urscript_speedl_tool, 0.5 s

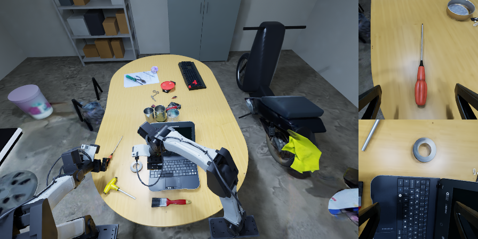R -137 715 382, -32 94 9, -12 -14 98, 98. L -428 782 421, 11 65 75, 99 1 -15, 96. Camera 873, 0 75 67, 100 0 0

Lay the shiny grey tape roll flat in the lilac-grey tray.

speedl(in_tool([0.049, 0.033, 0.159, 0.04, 0.14, 0.37]), a=5) # right
rq_move(0) # right
speedl(in_tool([0.122, -0.019, -0.141, 0.11, -0.16, -0.14]), a=5) # left
rq_move(1) # left
